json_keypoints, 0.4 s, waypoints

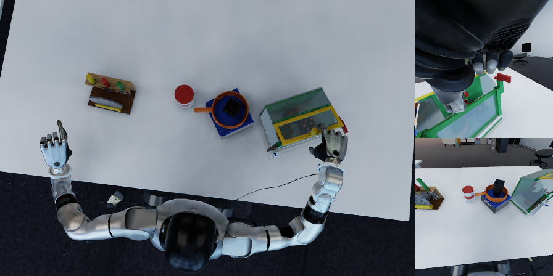R 326 -305 201, 21 25 -95, -97 14 -18, 57, tips -17 -62 137, -17 -133 132, 0 -81 80, 14 -82 76, 29 -85 72. L 217 448 138, 93 27 -26, 28 -5 96, 53, tips -11 60 137, -13 125 133, 0 80 80, 14 84 74, 31 84 74. Camera 85 -33 1461, 14 3 -99, 20 -98 0
{"right": {"points": [301.4, -334.9, 314.6, 364.0, -310.4, 208.0, 288.9, -299.7, 194.2], "thumb": [-16.6, -61.5, 136.5], "index": [-16.9, -133.1, 132.3], "middle": [-0.1, -80.9, 80.2], "ring": [14.2, -82.1, 75.8], "little": [29.0, -84.7, 72.4]}, "left": {"points": [106.0, 414.8, 168.9, 227.3, 446.1, 172.9, 207.0, 449.4, 103.3], "thumb": [-11.0, 59.5, 136.8], "index": [-12.8, 125.4, 133.3], "middle": [-0.5, 80.4, 79.5], "ring": [14.3, 83.6, 74.0], "little": [30.7, 84.2, 74.4]}}

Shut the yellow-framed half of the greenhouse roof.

{"right": {"points": [291.5, -342.3, 283.0, 351.4, -318.9, 173.8, 271.5, -305.3, 163.4], "thumb": [-16.5, -62.0, 136.5], "index": [-16.6, -132.5, 132.3]}, "left": {"points": [105.9, 414.8, 168.8, 227.2, 446.1, 172.5, 207.1, 449.4, 103.3], "thumb": [-10.9, 60.0, 136.8], "index": [-12.8, 125.5, 133.3], "ring": [14.3, 83.6, 74.1]}}
